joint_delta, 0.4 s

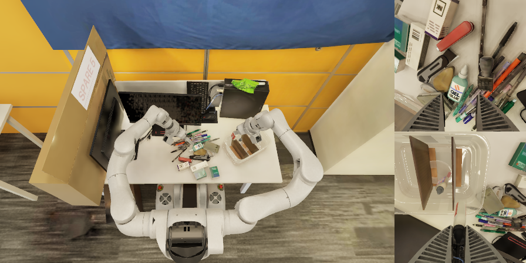R joints 14 -74 -94 -105 -86 70 0, 558 -297 241, 35 21 -91, -50 86 0, 19. L joints 1 22 100 -57 94 -58 28, 570 -5 96, -1 -47 -88, 67 66 -35, 54. Camera -130 -25 1473, 49 -2 -87, -3 -100 1

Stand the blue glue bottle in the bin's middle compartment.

R519500495533406543400496 L474466557488556555547501
